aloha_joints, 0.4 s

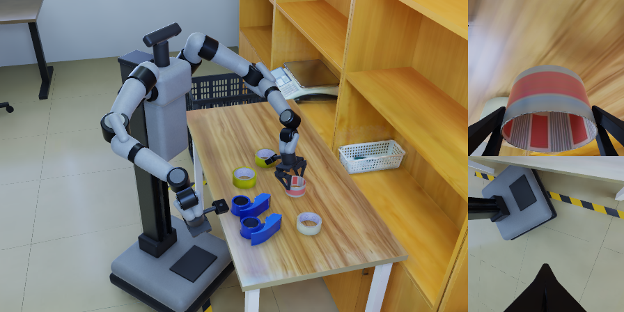R joints -48 63 -45 -79 13 29 -88, 430 -361 145, -21 41 -89, 82 -42 -39, 0. L joints -54 26 -55 -74 -74 -51 -48, 539 93 94, 29 -2 -96, 10 99 1, 78. Camera 1195 -1266 1239, -47 68 -56, 82 57 0
[-0.948, 0.449, -0.963, -1.297, -1.283, -0.884, -0.833, 0.86, -0.842, 1.103, -0.786, -1.388, 0.222, 0.512, -1.538, 0.00]

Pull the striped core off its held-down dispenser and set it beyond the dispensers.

[-0.866, 0.395, -0.959, -1.220, -1.415, -0.850, -0.757, 0.81, -0.842, 1.103, -0.786, -1.388, 0.222, 0.512, -1.538, 0.00]
